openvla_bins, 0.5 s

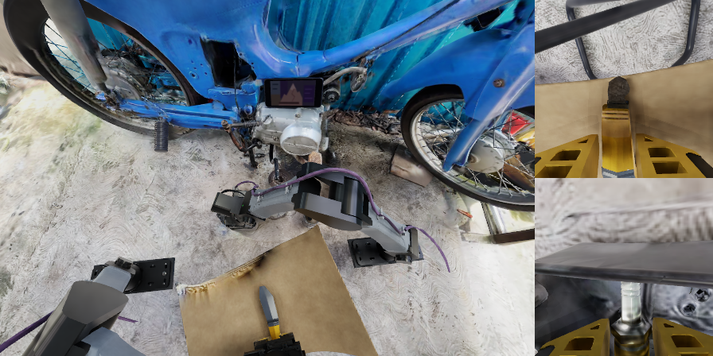R -118 155 777, -33 33 89, 95 9 31, 23. L 19 332 428, 3 23 97, -98 22 -2, 19. Camera 810, 5 -42 -91

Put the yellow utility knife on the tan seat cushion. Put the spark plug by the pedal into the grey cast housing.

128 127 129 129 128 128 0 128 128 128 128 128 128 0
